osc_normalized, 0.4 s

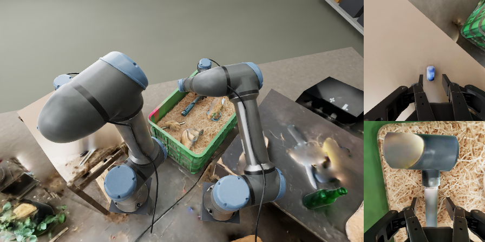R 738 -103 -194, 0 0 -100, -59 -81 0, 55. L 329 465 44, 0 0 -100, -2 -100 0, 38. Camera -164 -17 973, 51 2 -86, 8 -100 2

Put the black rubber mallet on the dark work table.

[-0.004, -0.003, -0.034, 0.000, 0.001, -0.019, 0.73, 0.002, 0.001, 0.249, 0.000, 0.000, 0.000, 0.13]
